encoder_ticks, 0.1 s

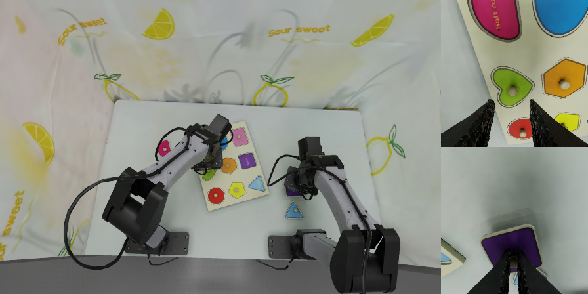R joints 3 76 41 -55 0 20, 194 -221 44, 1 -1 -100, -30 -96 1, 9. L joints -31 96 64 -55 0 -38, 253 79 60, 3 -2 -100, 12 -99 2, 41. Camera -5 42 910, 36 -1 -93, 3 -100 2
2083,2915,2519,1426,2052,2272,9,1700,3143,2771,1418,2050,1617,41

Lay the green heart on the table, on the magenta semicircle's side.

2083,2915,2519,1428,2052,2272,0,1695,3164,2762,1428,2048,1600,41
